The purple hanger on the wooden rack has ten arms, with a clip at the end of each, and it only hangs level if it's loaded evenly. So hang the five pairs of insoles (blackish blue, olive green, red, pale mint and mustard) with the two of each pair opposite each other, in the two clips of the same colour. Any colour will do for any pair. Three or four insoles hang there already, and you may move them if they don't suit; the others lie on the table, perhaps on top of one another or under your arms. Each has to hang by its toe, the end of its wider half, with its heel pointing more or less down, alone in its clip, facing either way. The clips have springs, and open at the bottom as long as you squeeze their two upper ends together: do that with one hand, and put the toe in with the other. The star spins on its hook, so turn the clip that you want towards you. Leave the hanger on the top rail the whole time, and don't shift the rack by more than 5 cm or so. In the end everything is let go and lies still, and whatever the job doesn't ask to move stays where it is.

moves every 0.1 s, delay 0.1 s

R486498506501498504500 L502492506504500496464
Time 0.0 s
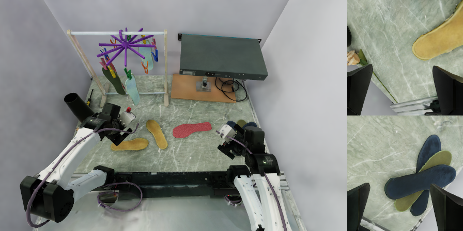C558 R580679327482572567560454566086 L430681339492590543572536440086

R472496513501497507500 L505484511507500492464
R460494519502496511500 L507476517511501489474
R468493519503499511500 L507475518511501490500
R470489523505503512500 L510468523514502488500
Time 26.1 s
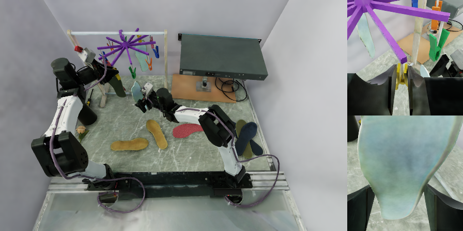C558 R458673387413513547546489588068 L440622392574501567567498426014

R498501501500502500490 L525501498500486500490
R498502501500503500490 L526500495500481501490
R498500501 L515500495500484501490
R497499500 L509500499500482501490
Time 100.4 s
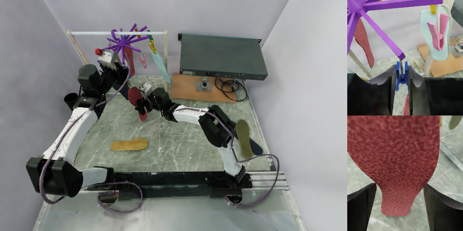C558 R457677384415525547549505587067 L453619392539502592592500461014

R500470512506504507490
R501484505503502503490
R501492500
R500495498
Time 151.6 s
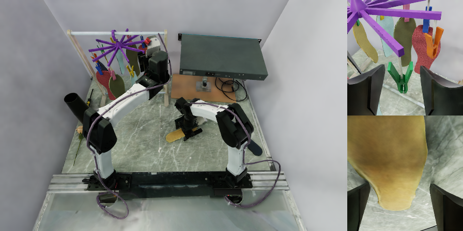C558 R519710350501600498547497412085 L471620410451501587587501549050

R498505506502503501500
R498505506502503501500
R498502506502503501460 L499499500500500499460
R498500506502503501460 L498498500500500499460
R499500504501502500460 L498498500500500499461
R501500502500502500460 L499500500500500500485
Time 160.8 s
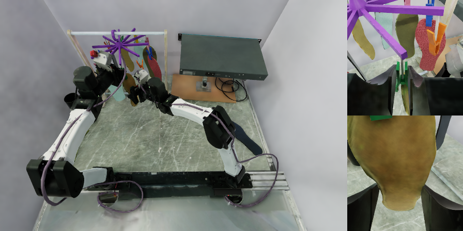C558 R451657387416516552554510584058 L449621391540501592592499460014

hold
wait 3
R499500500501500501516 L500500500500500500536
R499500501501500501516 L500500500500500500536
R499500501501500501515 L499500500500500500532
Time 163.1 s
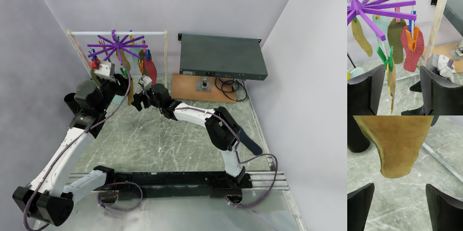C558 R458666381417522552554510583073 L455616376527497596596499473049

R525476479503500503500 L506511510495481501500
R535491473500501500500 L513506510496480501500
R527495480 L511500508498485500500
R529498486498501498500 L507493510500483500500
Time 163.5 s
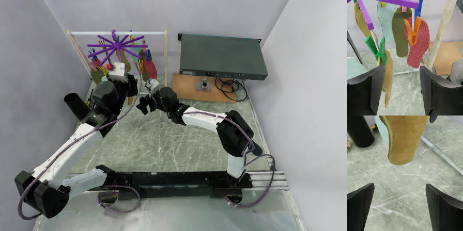C558 R466662374417520552554510583073 L460622378513503599599500487049

R533501491496502495500 L507490510502482499500
R543508489493502492500 L514489512502481499500
R537507492494502493500 L514493509501487499500
R538510492493501492500 L511495510501485499500
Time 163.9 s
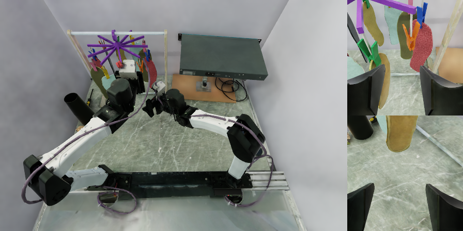C558 R475661371419524553557511582073 L464621381498503600600501502049

R539516489491500490500 L510493510501484499500
R547524487489500487500 L516491512502482499500
R538520489490500488500 L516494509501487499500
R539518487491500488500 L507497504500491500500
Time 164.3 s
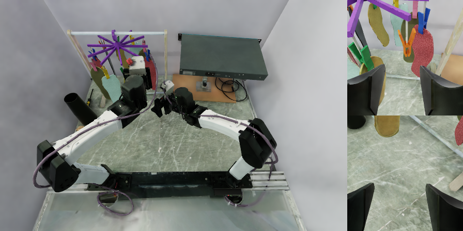C558 R486662370422531554560512579073 L469621385484502599599501516049

R539520485490499488500 L498496500500495500500
R547524484488499487500 L498492499
R539520487490500489500 L501493500
R539520486490500489500 L502493500
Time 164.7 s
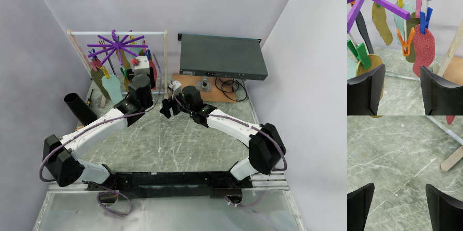C558 R497664369426541553562513577073 L469621385478502598598501522049

R540523482489499488500 L503495500
R547526480487499486500 L502500500
R539522484489499488500 L502504500
R539521483489499489500 L501506500
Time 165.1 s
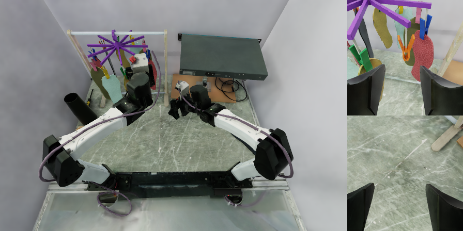C558 R508666367431550552566513574073 L469618386478500597597499522049

R540523481488498488500 L501506500
R547524480487498487500 L501505500
R539520482489498490500 L501504501
R538520480488498490500 L501503501
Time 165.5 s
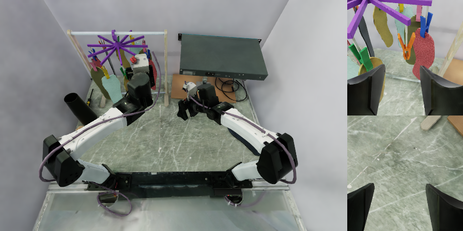C558 R520669366437559550568512572073 L469619385478501597597500522049

R538521478487497489500 L501502501
R546522477486498488500 L501502501
R537518480488498490500
R536515479489498491500
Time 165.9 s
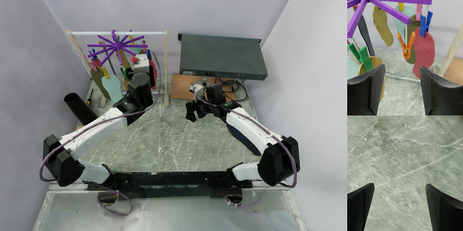C558 R532673364444568546571511570073 L469620386478501597597501522049

R536513478489497491500
R543513478488498490500
R535510482489498492500
R534509481489498492500
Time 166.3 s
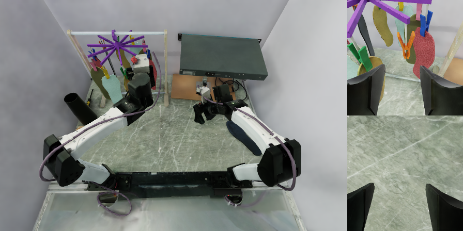C558 R544676361451576542573510567073 L469620386478502597597501522049

R534508481489497492500
R541509481488498491500
R533508483489498493500
R533510482488497493500
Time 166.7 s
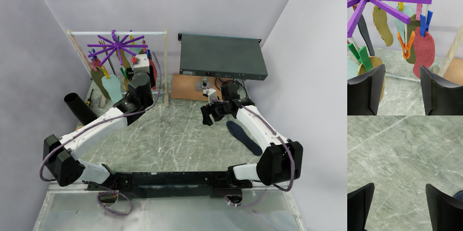C558 R555678359458582538576509565073 L469620386478502597597501522049

R534512481487497492500
R542515481485498490500
R534513482487499492500
R534512481487498492500
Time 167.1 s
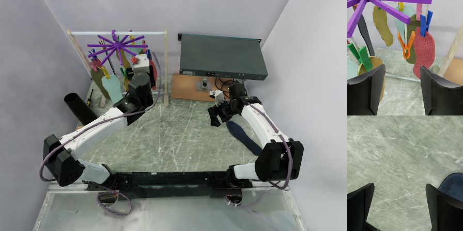C558 R566680357464587533577508563073 L469620386478502597597501522049

R536512480486498491500
R543513480485499490500
R535512482487499492500
R534512480486499492500
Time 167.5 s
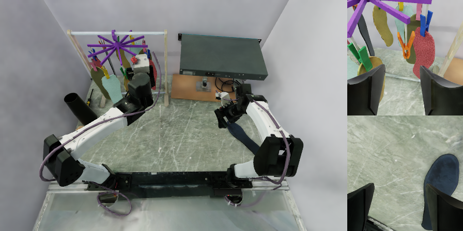C558 R577683355472592527579506561073 L469620386478502597597501522049

R535512479486498492500
R542514479484499491500
R533512481486499493500
R532513480486499492500
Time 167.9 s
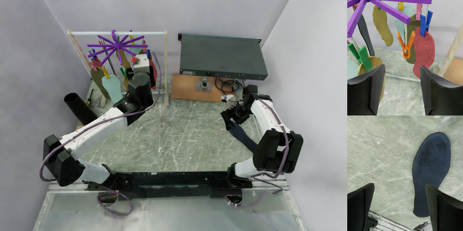C558 R587685353479595522580504560073 L469620386478502597597501522049

R533514480486498492500
R537517480485499492500
R532515481485500493500
R526514482486499494500
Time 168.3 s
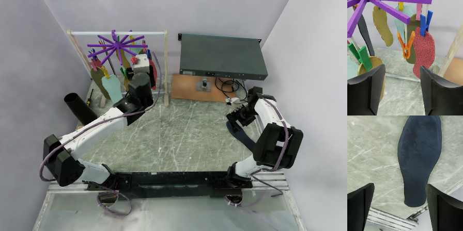C558 R599690351488598514582501558073 L469620386478502597597501522049

R520512484488498495500
R518512485489499496500
R517512486490499497500
R514511487491500497500
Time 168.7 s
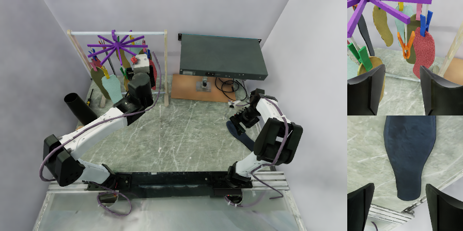C558 R606693349494599508582500557073 L469620386478502597597501522049

R511510487491499498500
R508509487491499498500
R507510486491499499500
R507510486491500499500
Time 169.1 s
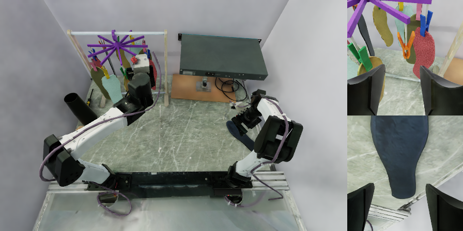C558 R609695349498600506582498557073 L469620386478502597597501522049

R507511485491500500500
R504509485491500501500
R501508485491499501500
R499507485491499502500
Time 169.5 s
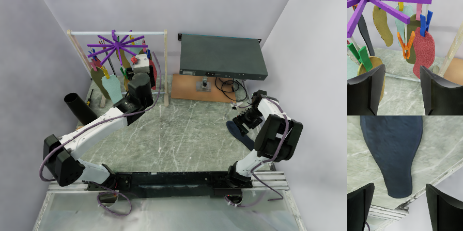C558 R612696349500600506583497556073 L469620386478502597597501522049

R498506485492499502500
R497506485492499502500
R497506485492499502500
R497505486492499502500
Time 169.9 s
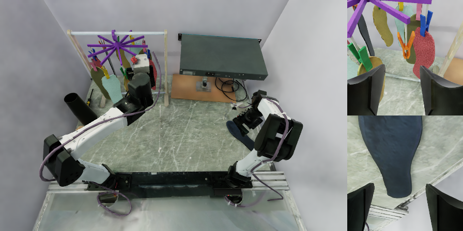C558 R612696348501600505582497557073 L469620386478502597597501522049

R497504487493499502500
R497502490495500502500
R498500493497500501500
R499500497
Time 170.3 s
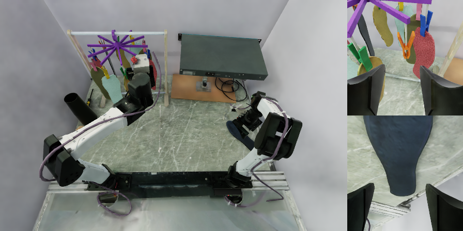C558 R612697346499600499582501558073 L469620386478502597597501522049

hold
hold
hold
hold
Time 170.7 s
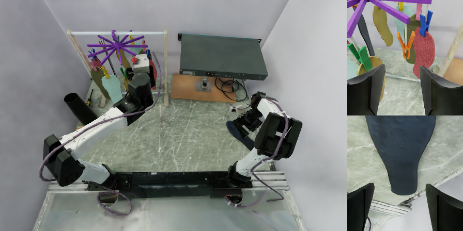C558 R612697345499600498582502557073 L469620386478502597597501522049

R500515499501500500512 L499502514500496500500
R500528497501500500512 L498504526500493500500
R500529497500499500509 L498504527500493500500
R502527502 L492504527500493500500
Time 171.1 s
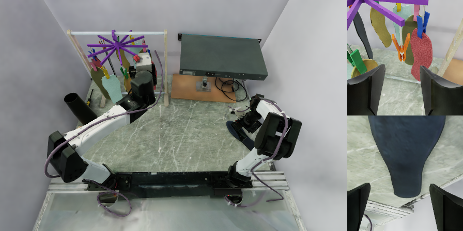C558 R611702342498600495582504557085 L471621390477502597597501523049

R504520509505499499500 L488498522501493499500
R504518509505500498500 L488491521503494498500
R503515508504500499500 L490492518503494498500
R503511508504500499500 L491495514502496499500
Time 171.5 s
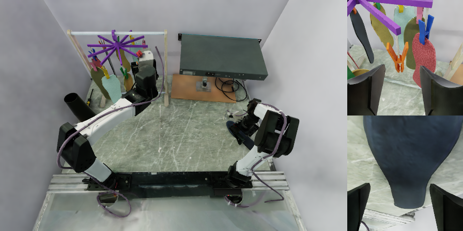C558 R611708342498600495581505558085 L470623397472502596596502528049

R503507508504500499500 L492496512501497499500
R502505506503500499500 L491495511
R502505505 L492494511
R501505504 L493496510
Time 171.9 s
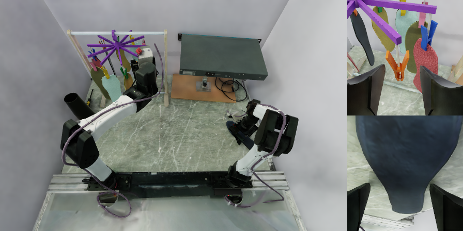C558 R611710343498600496581504558085 L468623401469502595595501531049

R501506504 L494497510
R501507504 L494498510
R501507504 L495497507
R501507504 L496497504
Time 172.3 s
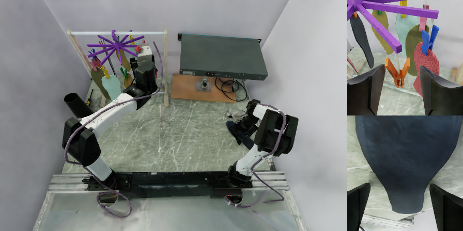C558 R611710343498600496581503558085 L467622404469502595595501531049

R501507504 L497497502
R501507504 L496497502
R501507504 L496497501
R501507504 L496498501
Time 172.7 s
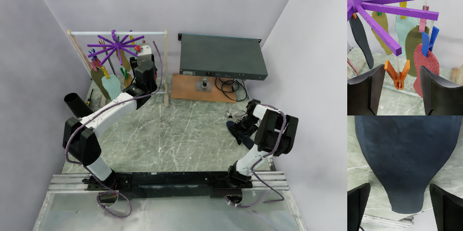C558 R611710343499600496581503558085 L467622404469502595595501531049

R501507504 L497499501
R501507504
R500507503
R500506504
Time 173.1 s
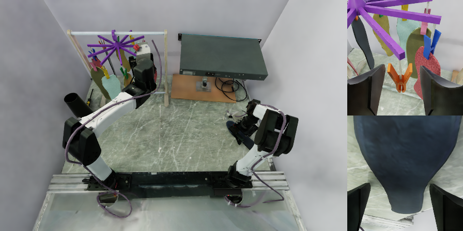C558 R611710343499600497581503558085 L466621405469501595595500531049

R500506503
R500506503
R500506503
R500506503
R500506503
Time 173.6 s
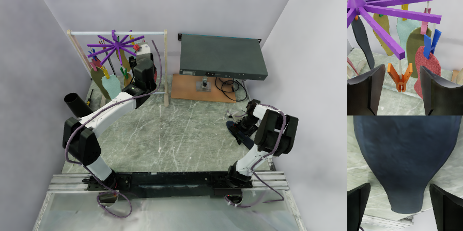C558 R611710343499600497581503558085 L466622405469502595595500531049

R500506503
R500504503502500500460 L499500500500500500460
R500503503502500500460 L497500501500500500460
R498502501501500502460 L498500501500500500461
R497502500500500502460 L499500500500500500486
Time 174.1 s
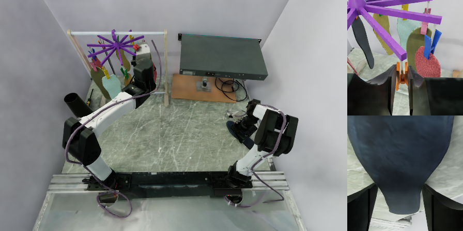C558 R612710344501600498581500558063 L466622405468502595595500532014

R497502500500500502460 L499500500500500500486
R497502500500500502460 L499500500500500500486
R487490501 L497499495500505500490
R478478502 L494499490500510500490
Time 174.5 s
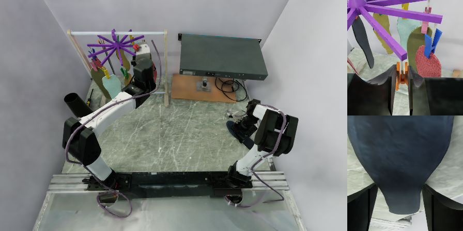C558 R612710344501600498581500558063 L466622405469502595595500531014

R473471503 L492499487500514500490
R466461505502501503490 L492497483501517500490
R464453508505502503490 L492496482501517500490
R464451510506503503490 L492497483501517500490
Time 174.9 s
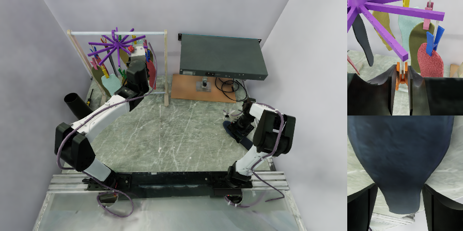C558 R606707344500600496580503560063 L463622403480503598598501520014

R459455508507502505490 L493497484501517500490
R455460506507502507490 L493497485501517500490
R452463505507502509490 L493497485501518500490
R463468505507502508490 L496497488502514500490
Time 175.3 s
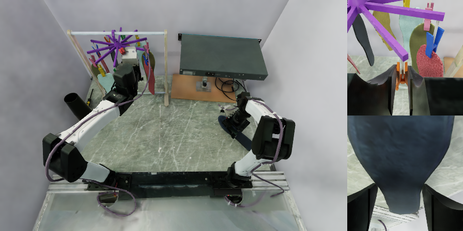C558 R595698346497600500579502562063 L460622399494504600600500506014

R462468507508502509490 L496497489502514500490
R459469507509502509490 L495497489502514500490
R451467509510501510490 L493497488502516500490
R458469509510501509490 L495498488502514500490
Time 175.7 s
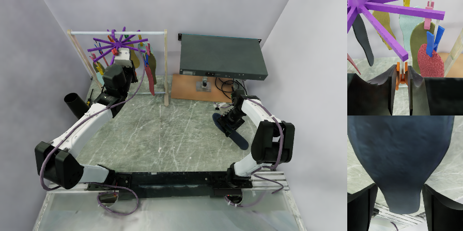C558 R585694347491600504578504563063 L457622397507504600600500493014

R458468509511502510490 L494498488502514500490
R458468509511502511490 L494498489502515500490
R451465510512501512490 L492497488502516500490
R458467511511501511490 L495498489502514500490
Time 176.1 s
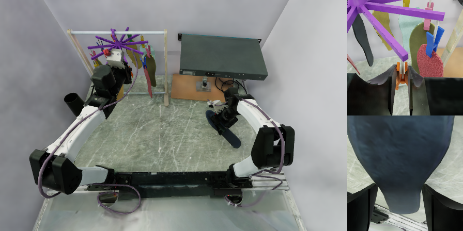C558 R574690348485599509576506564063 L453621395519504598598499481014

R457467513512502511490 L495498488502514500490
R456468514512502512490 L494498489502515500490
R449466515514501513490 L491498488502517500490
R456467514513500512490 L495497489502514500490
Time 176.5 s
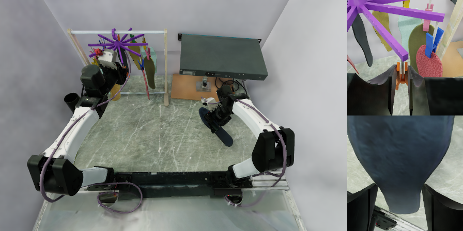C558 R564686349479597513575507566063 L449621394531504595595498469014

R455466515514501513490 L500498490502510500490
R453465516514501513490 L505498492502506500490
R446464516515500514490 L506498493502504501490
R453465515514500513490 L506498493502503501490
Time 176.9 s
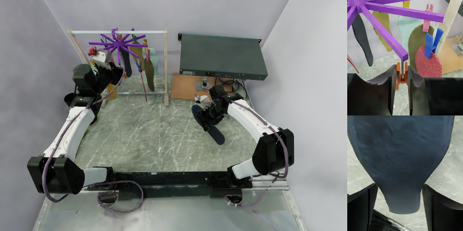C558 R553684351473594519573507568063 L447621393538504592592497462014

R453465516514501514490 L504498494502502500490
R452465516514501515490 L503498495
R445464517515500516490 L503498496
R452466515514500514490 L502497499
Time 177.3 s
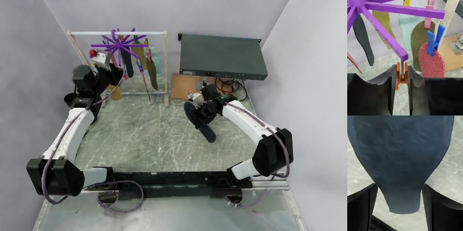C558 R541681353467591525571507570063 L448621391540504592592497460014

R451466516514500515490 L501498500
R450468517514501515490
R444467519515500516490
R452470518513500514490
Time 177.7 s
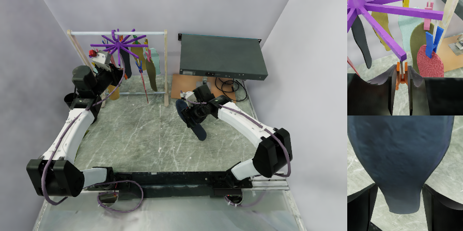C558 R529678354459586530569508572063 L448621391540503592592498460014

R451471519514501514490
R450471520514501514490
R442470519515500516490
R450470517513500514490
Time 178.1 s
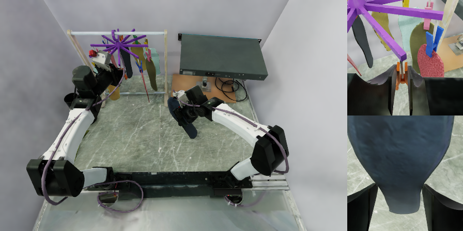C558 R518678356452581535567507574063 L448621391540503592592498460014

R449469519514501515490
R447467520515501516490
R440467520516500518490
R448468517514500516490
